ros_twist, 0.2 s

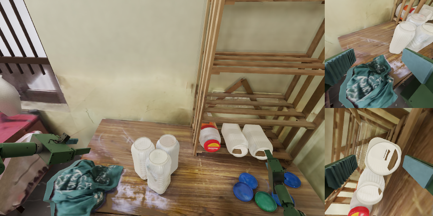R 665 -558 122, 96 -26 -7, -15 -31 -94, 86. L 589 351 309, 64 -45 -62, -58 -82 1, 86. Base. Camera 133 1 806, 83 0 -56, 0 -100 -1

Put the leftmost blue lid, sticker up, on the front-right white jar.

right_twist: {linear: {x: -0.011, y: 0.046, z: -0.015}, angular: {x: -0.30, y: 0.77, z: 0.68}}
right_gripper: {position: 0.086}
left_twist: {linear: {x: 0.000, y: 0.000, z: 0.000}, angular: {x: 0.00, y: 0.00, z: 0.00}}
left_gripper: {position: 0.086}
cmd_vel: {linear: {x: 0.000, y: 0.000}, angular: {z: 0.00}}
